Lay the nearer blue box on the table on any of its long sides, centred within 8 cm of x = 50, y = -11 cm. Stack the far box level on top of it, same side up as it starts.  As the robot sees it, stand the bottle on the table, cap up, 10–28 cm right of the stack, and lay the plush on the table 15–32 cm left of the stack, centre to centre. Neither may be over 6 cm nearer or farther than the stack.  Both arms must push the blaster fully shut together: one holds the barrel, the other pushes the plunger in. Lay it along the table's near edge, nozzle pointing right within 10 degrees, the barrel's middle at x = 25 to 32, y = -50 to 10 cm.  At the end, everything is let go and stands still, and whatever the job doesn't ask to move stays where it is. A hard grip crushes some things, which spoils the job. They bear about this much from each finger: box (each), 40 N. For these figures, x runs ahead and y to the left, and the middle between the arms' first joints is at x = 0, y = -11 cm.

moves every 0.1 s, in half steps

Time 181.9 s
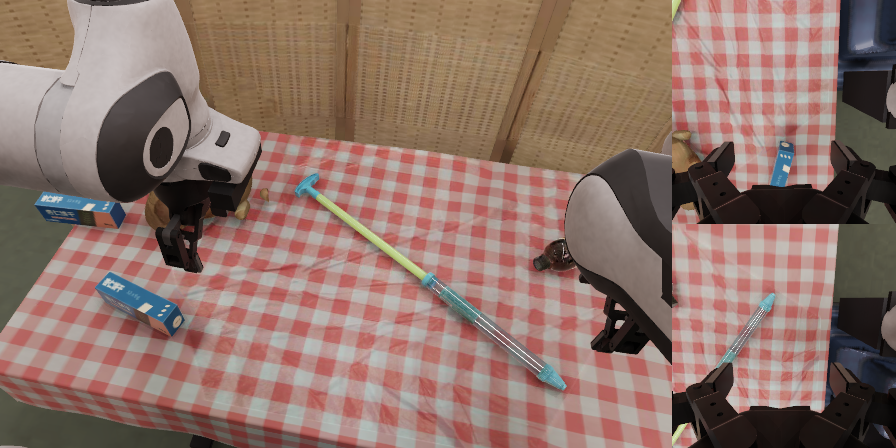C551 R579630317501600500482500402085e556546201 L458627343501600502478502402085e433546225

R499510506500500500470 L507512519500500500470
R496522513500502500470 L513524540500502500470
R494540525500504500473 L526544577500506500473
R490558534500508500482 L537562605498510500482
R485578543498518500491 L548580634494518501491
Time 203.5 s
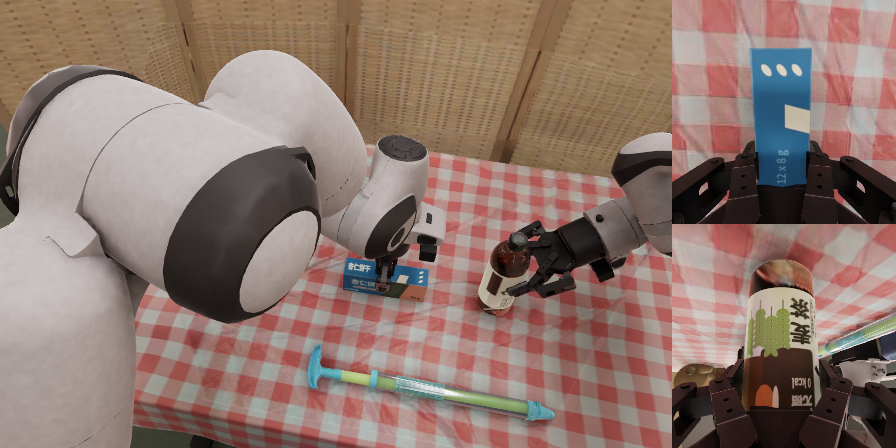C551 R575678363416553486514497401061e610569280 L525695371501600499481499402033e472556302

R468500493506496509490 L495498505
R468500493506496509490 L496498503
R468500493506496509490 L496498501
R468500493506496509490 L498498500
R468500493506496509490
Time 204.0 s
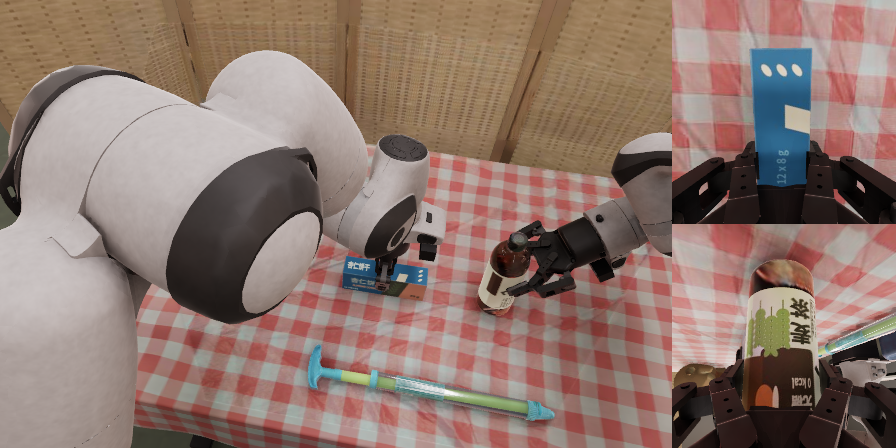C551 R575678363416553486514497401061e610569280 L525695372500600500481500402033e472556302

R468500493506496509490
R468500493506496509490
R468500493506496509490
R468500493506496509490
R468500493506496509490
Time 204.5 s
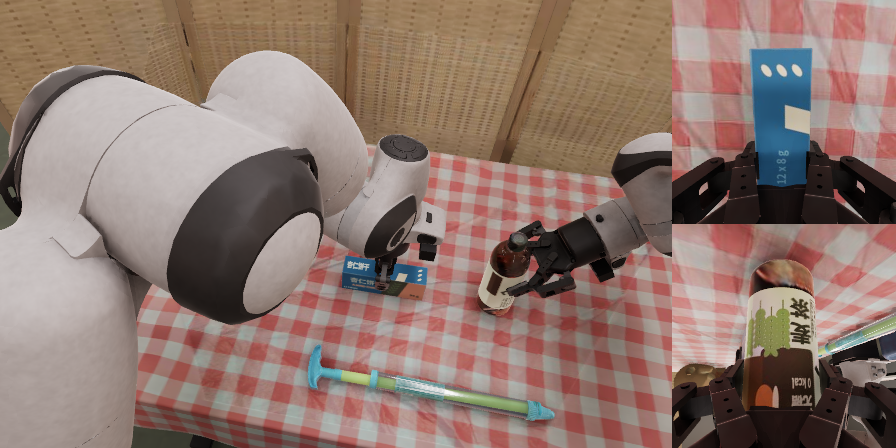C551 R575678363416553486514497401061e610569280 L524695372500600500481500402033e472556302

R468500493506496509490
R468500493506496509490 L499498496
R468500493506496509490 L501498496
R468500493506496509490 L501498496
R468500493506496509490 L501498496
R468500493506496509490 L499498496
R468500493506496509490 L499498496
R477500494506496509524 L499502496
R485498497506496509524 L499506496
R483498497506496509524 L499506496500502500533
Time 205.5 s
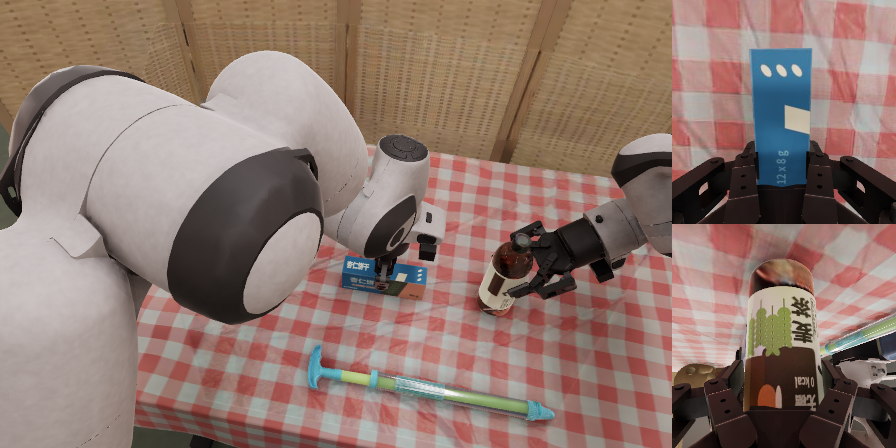C551 R575679362416552486514497401071e611569280 L524695372500600500481500402034e472556302

R485494497506496509518 L499506496500502500533
R496482501507496507509 L500504498500502500530
R509470503507496505500 L500502498500500500522
R525454504507496505500 L500478500500500498513
R539442501505494507500 L500456500
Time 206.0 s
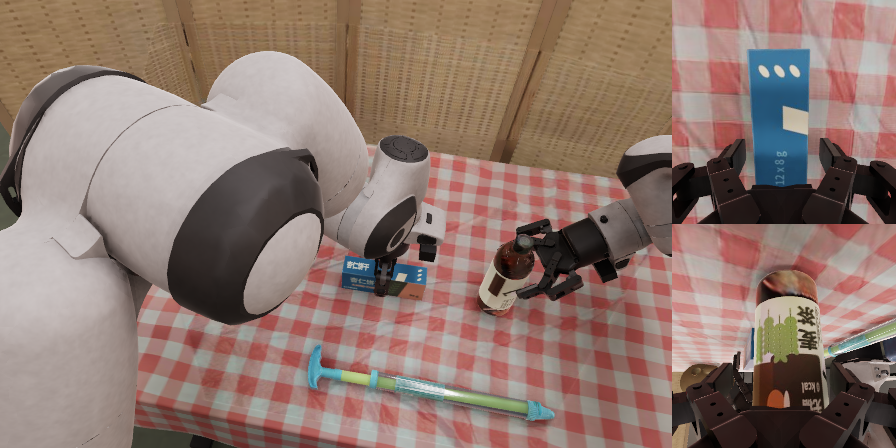C551 R578679364416552489512498401085e612571280 L524695372500600500481500402065e471555301

R550428497505492507500 L496412501500500500513
R558418496503492508500 L490374500500500500514
R556410496503492506500 L460344505498500500511
R552406495501492506500 L433330510
R541404493501490504500 L388354520
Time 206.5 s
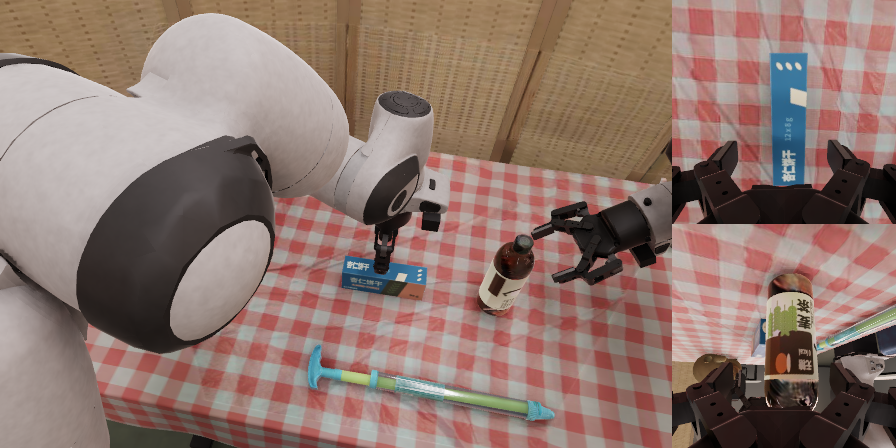C551 R592669367415551490511500401085e614570278 L522675375500600501482501402079e464548294

R531402491499490504500 L354382526
R518404489499490504500 L328428526
R510408488498492502500 L319462524
R502420486498492502500 L319484522
R497428482499492504500 L323494521
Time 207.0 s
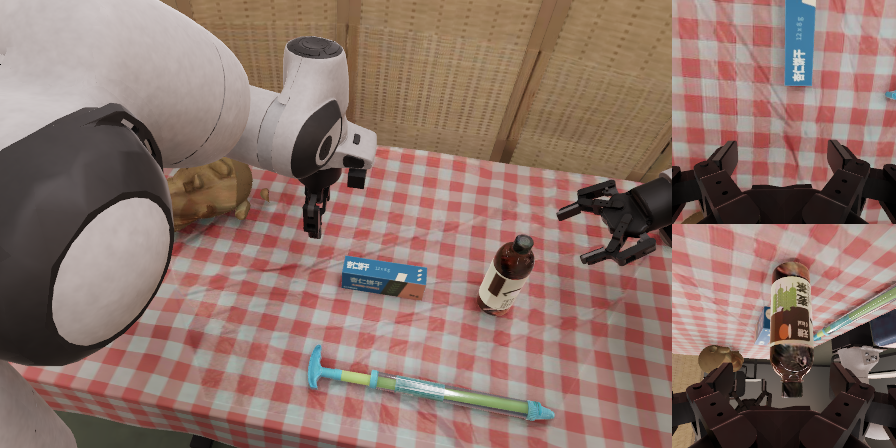C551 R599658368415552490512500401085e613569277 L491663384500600501483501401079e452542287

R488444480499492504500 L328494524
R484456480499492504500 L332492528
R480464481499492504500 L335488531
R478466481499492506500 L337488531
R478466481499492506500 L337488533500502498500
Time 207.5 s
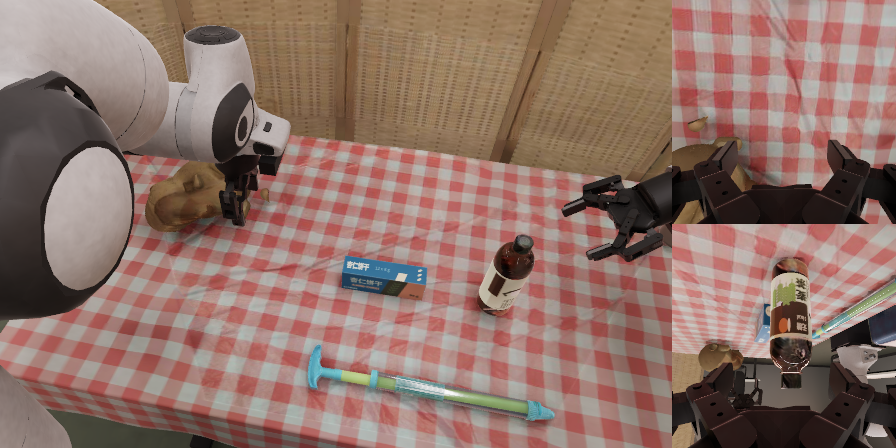C551 R599655368415552489513500401085e613568276 L457664391499600500483500402079e446542288

R478466481499492506500 L340490538
R483470485499494504500 L341490544
R486476492 L342494550
R489486498 L343498554497502494500
R492494499 L343502556495502495500
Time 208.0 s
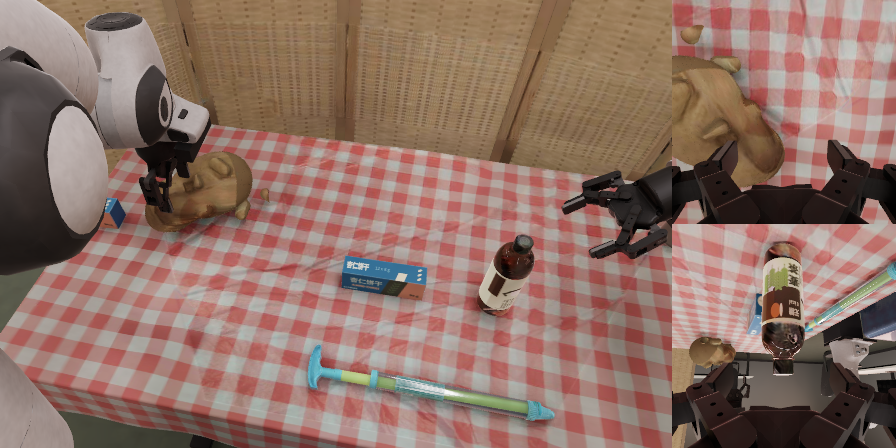C551 R597651366415550486516500401085e612567276 L425662397498600502483502401079e440543292

R494500499 L342504558495502495500
R496504499 L342504560495502495500
R498504498 L342504560495502495500
R500504498 L340504563495502495500
L341508565495502495500
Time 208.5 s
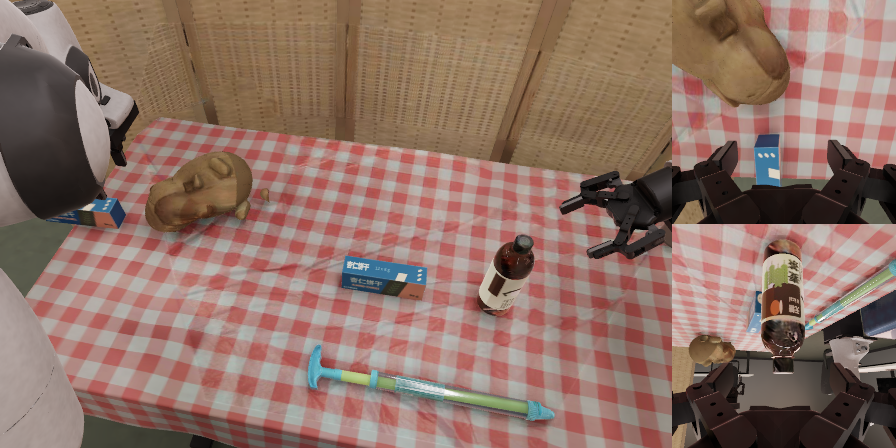C551 R597651366414550486516499401085e612567276 L393662405498600502484501401079e434550304

L339512567497502494500
L347534566497502494500
L353554564497502494500
L390582554497504492500
L425602546497504492500
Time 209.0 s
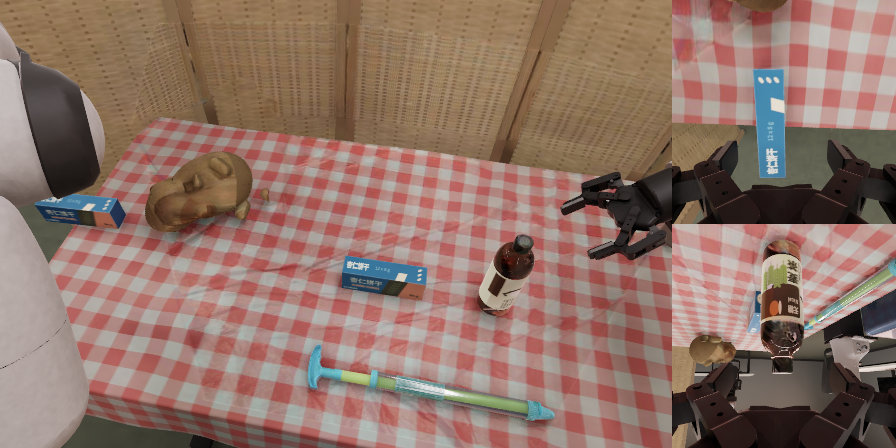C551 R597651365414549486516499401085e612567275 L364669412497600500485500401079e425561317

L466596536499504492500
L491580532501504492500
L501546530503504493500
L501518528505504493500
L498498525505502495500
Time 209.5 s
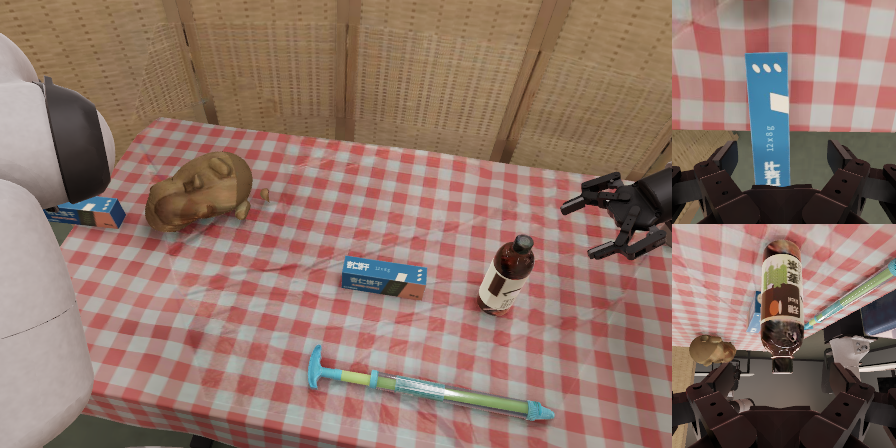C551 R597651365414549486516499401085e612567275 L362682414498600497484497401079e422570324

L498492521507502495500
L497494517505502493500
L498496514505502493500
L500498510503502495500
L501502506
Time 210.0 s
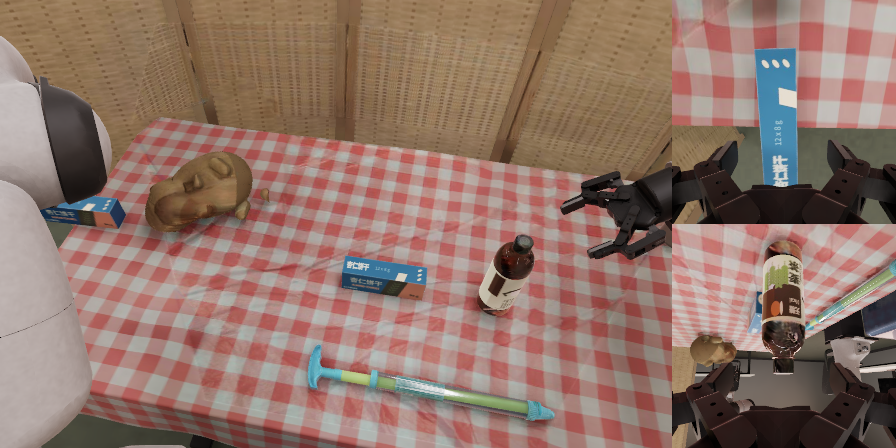C551 R597651366414550486515500401085e612567275 L361681416499600500483500401079e421571324

L503502504
L504502501
hold
hold
hold
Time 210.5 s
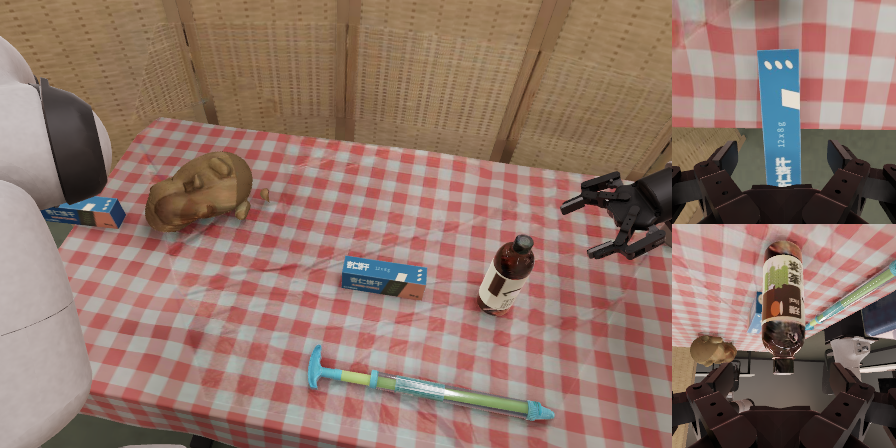C551 R597651366414550486515500401085e612567275 L362681417500600500483500401079e421571324

hold
hold
L500524502500496500500
L501552508500494500500
L500574510500492500500
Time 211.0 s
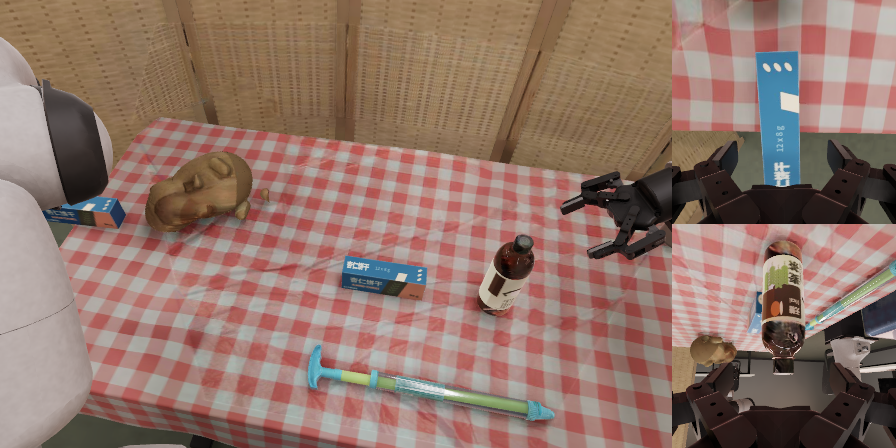C551 R597651366414550486515500401085e612567275 L362684417501600499483499401079e421573325

L496588513500492502500
L495580515503494504500
L493568517505494503500
L493540517505494503500
L493518516505496503500
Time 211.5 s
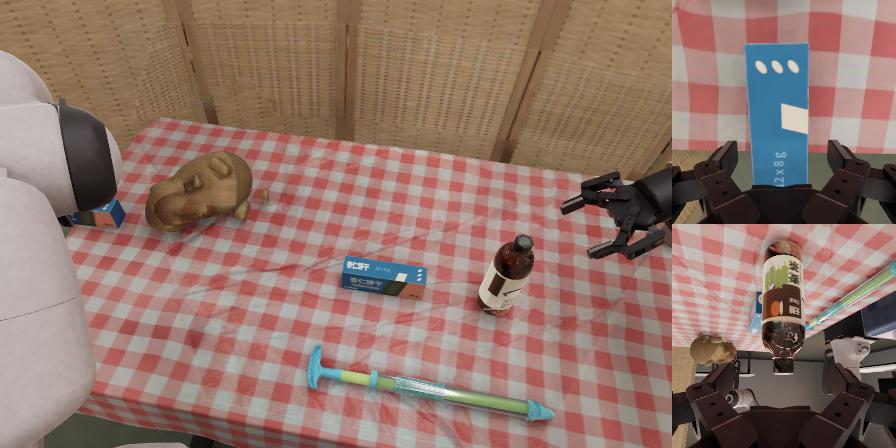C551 R597651366414550486515500401085e612567275 L363697417502600497485498401079e419579329

L493504516505496503460
L492498514505496505460
L494498511505496503460
L495500509505496503467
L497502507505496503476
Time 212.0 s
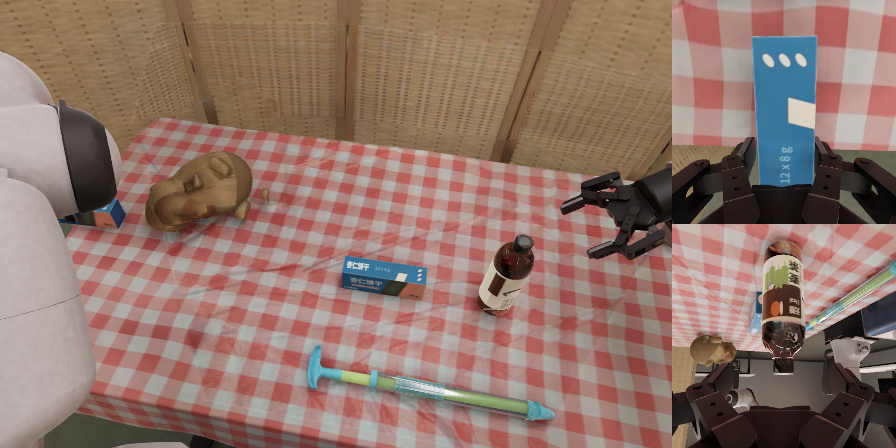C551 R597651366414550486515500401085e612567275 L362697418501600499485499401045e419580329

L499502504502498502485
L500504500500498502494
L502504500
L502504500
L502504498
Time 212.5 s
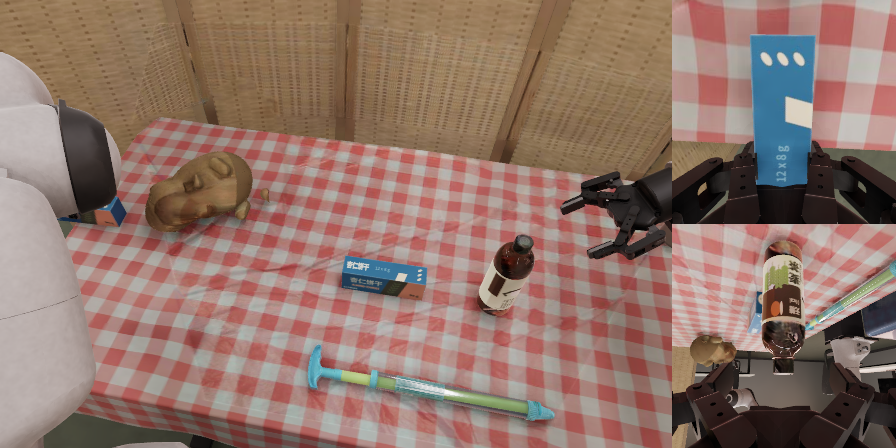C551 R597651366414550486515500401085e612567275 L362697419501600500487500401034e419579329

L502504498
L502504498
L502504498
L502504498
L502478498
L501454496
L505408495
L511362494
L538328483
L563312469
L602336447
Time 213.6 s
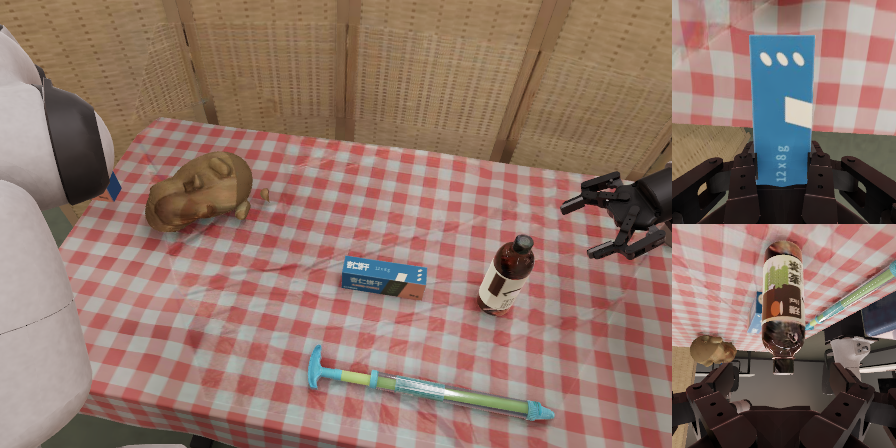C551 R597651366414550486515500401085e612567275 L365677422499600503486502401034e422570324

L634368430493502497500
L660414415493502497500
L670448407493502497500
L672470403493502497500
L666480406
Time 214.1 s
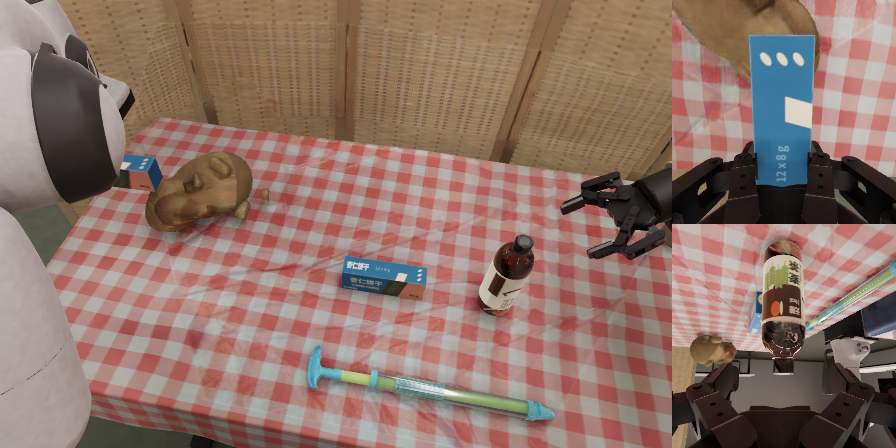C551 R597651366414550486515500401085e612567275 L395665414500600500485500401034e433555311

L663482410
L661480413
L662478415500502500500
L660476417
L658476419
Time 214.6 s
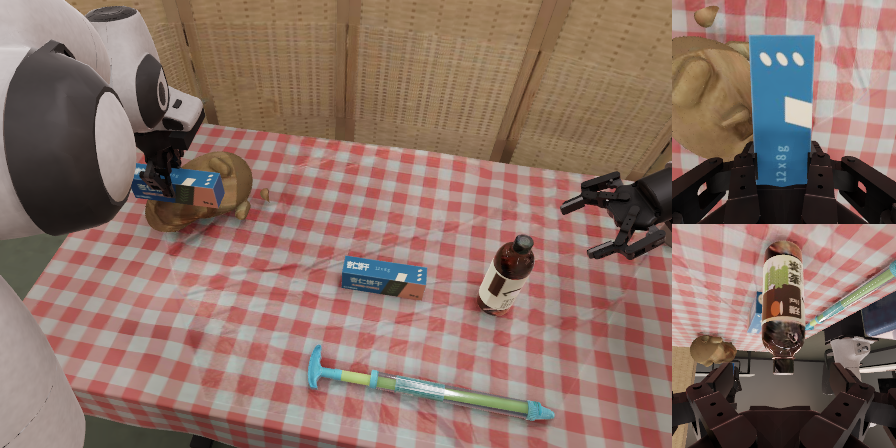C551 R597651366414550486515500401085e612567275 L427665404500600499484499401034e441547300

L654478420
L653478422502502500500
L649480425
L648480427
L646482428
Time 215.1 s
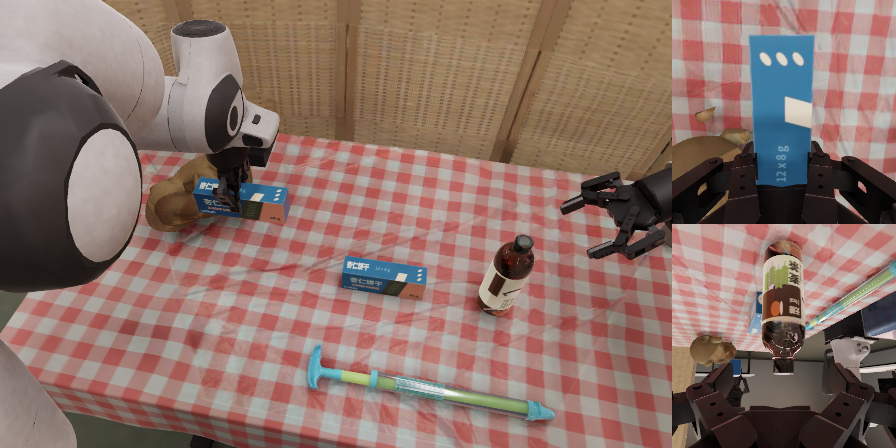C551 R597651366414550486515500401085e612567275 L460664394501600500483500401034e446543292

L646482432500502500500
L645484434
L643484436
L641484439
L642486440500502502500
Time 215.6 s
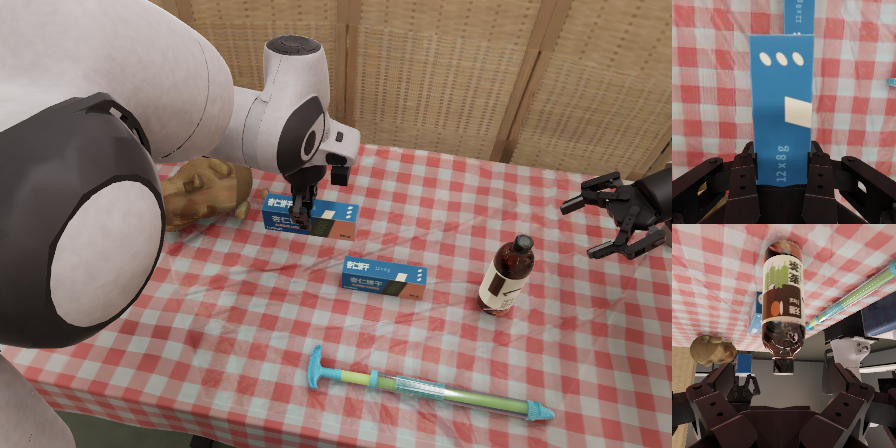C551 R597651366414550486515500401085e612567275 L492664383502600500482500402034e452543288

L643488444
L642500451
L641512457
L617542471
L593568484
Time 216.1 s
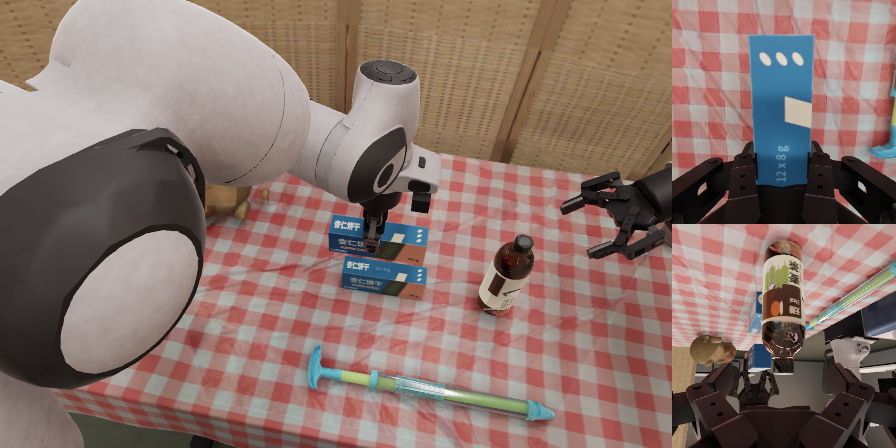C551 R597651366414550486515500401085e612567275 L520666372502600501480501402034e458544288

L549580500
L518580509
L499564516
L493546516
L491522516
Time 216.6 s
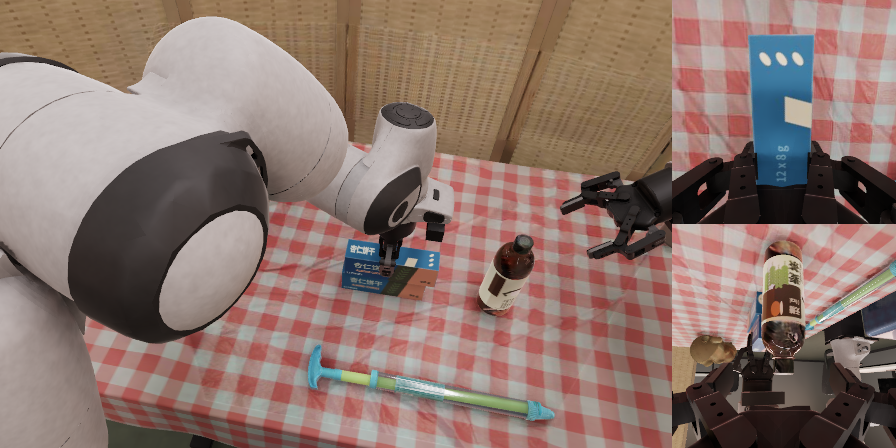C551 R597651366414550486515500401085e612567275 L525681370502600499481500402034e465549296

L491504516
L491494516
L491492516
L488494514
L490494512
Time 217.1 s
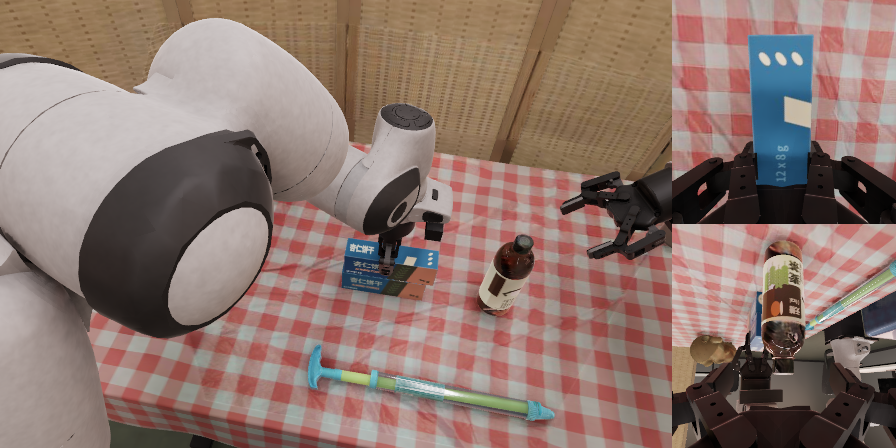C551 R597651366414550486515500401085e612567275 L525681372502600500481501402034e465550297

L493496505
L496498499
L499500494
L499500494
L501500496
